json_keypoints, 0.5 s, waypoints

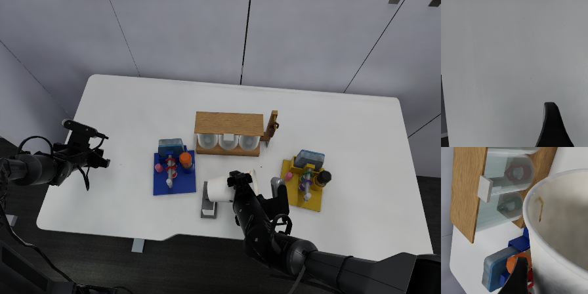R 280 -4 195, 66 23 -71, -67 -25 -70, 76. L 377 423 133, 56 8 -82, -17 -96 -22, 36. Camera 83 24 858, 42 4 -91, 9 -100 0
{"right": {"points": [200.4, -31.4, 280.0, 312.2, 8.0, 228.3, 248.0, -16.1, 160.8]}, "left": {"points": [309.2, 412.6, 231.4, 372.0, 395.9, 126.7, 381.7, 449.3, 138.8]}}

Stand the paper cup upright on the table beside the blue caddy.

{"right": {"points": [179.0, 20.2, 356.1, 276.1, 101.5, 332.3, 261.0, 43.8, 259.5]}, "left": {"points": [278.8, 419.9, 272.9, 328.9, 415.6, 160.4, 316.8, 469.7, 166.8]}}
